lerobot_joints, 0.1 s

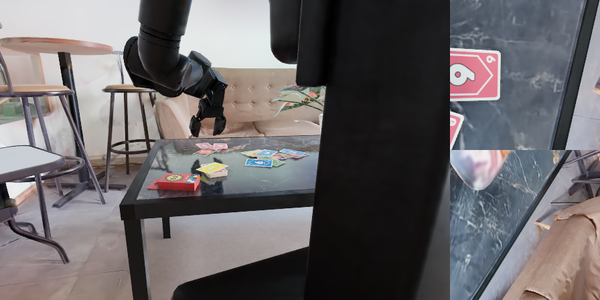R joints 36 -29 -62 -110 -16 26 78, 271 -544 242, 70 41 -58, 50 -87 0, 82. L joints -30 11 -35 -85 75 51 64, 517 50 50, 50 1 -87, 2 -100 0, 65. Camera -410 342 256, 89 -36 -27, -38 -93 0
{"right_j1.pos": 36.2, "right_j2.pos": -29.4, "right_j3.pos": -62.4, "right_j4.pos": -110.2, "right_j5.pos": -16.2, "right_j6.pos": 26.3, "right_j7.pos": 77.7, "right_grip.pos": 100, "left_j1.pos": -29.6, "left_j2.pos": 10.9, "left_j3.pos": -35.2, "left_j4.pos": -85.3, "left_j5.pos": 74.7, "left_j6.pos": 51.2, "left_j7.pos": 64.4, "left_grip.pos": 79}

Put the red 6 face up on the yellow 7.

{"right_j1.pos": 36.2, "right_j2.pos": -29.4, "right_j3.pos": -62.4, "right_j4.pos": -110.2, "right_j5.pos": -16.2, "right_j6.pos": 26.3, "right_j7.pos": 77.7, "right_grip.pos": 100, "left_j1.pos": -34.1, "left_j2.pos": 10.6, "left_j3.pos": -38.9, "left_j4.pos": -77.1, "left_j5.pos": 73.1, "left_j6.pos": 47.9, "left_j7.pos": 58.3, "left_grip.pos": 79}
